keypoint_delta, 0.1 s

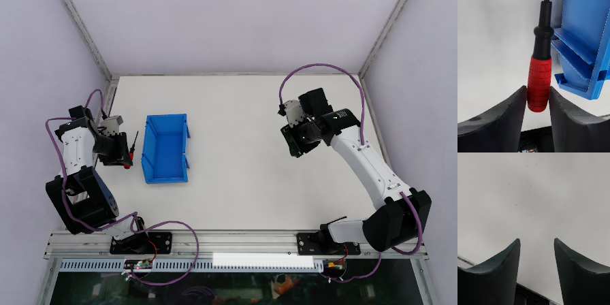R 205 766 438, -26 89 37, 82 0 57, 35. L -362 838 432, 24 92 30, 97 -25 1, 22. Camera 939, -1 87 49, 100 1 0

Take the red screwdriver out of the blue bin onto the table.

R500500500496500497504500502 L501532517487500508530490510
